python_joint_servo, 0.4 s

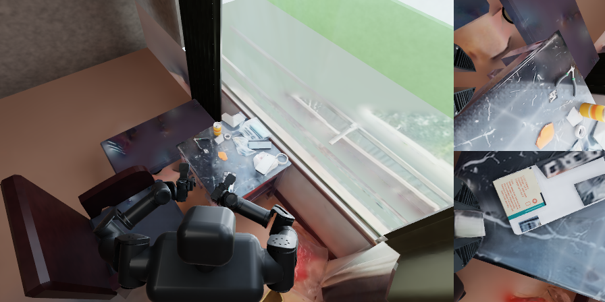R joints -39 -20 71 -89 -118 -5 -83, 412 -52 15, 18 -12 -98, -54 -84 0, 33. L joints -28 42 -44 -113 91 39 65, 490 149 133, 64 -3 -77, -5 -100 0, 19. Camera -100 -40 1354, 54 -1 -84, 2 -100 3
right.servo_j([-0.677, -0.354, 1.234, -1.546, -2.060, -0.088, -1.453])
right.gripper.move(0.033)
left.servo_j([-0.489, 0.733, -0.769, -1.978, 1.582, 0.683, 1.134])
left.gripper.move(0.019)

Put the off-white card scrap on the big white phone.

right.servo_j([-0.686, -0.364, 1.223, -1.577, -2.073, -0.081, -1.485])
right.gripper.move(0.020)
